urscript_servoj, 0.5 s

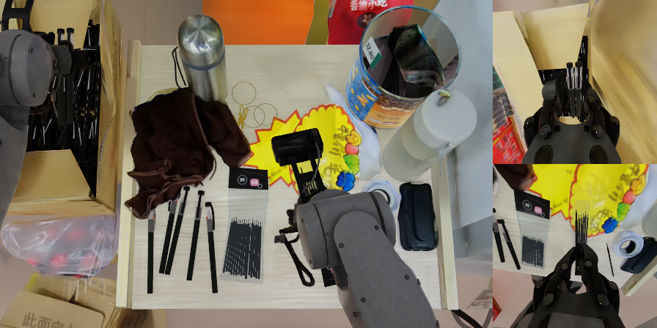R joints -79 -95 64 -92 -96 14 81, 364 -50 53, 26 5 -97, 22 -97 1, 2. L joints 48 -65 -68 -68 57 7 -66, 578 320 149, 45 -1 -89, -2 -100 0, 27. Camera 226 52 977, 22 0 -98, 0 -100 0
servoj([-1.3848, -1.6501, 1.1103, -1.6038, -1.6831, 0.2516, 1.4138]) # right
rq_move(250) # right
servoj([0.8347, -1.1392, -1.1839, -1.1863, 0.9902, 0.1227, -1.1531]) # left
rq_move(198) # left

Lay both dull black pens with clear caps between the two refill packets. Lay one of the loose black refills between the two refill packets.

servoj([-1.4920, -1.6827, 1.1435, -1.6766, -1.6061, 0.2819, 1.3571]) # right
rq_move(255) # right
servoj([0.8394, -1.0723, -1.2074, -1.3296, 0.9436, 0.1103, -1.3039]) # left
rq_move(255) # left
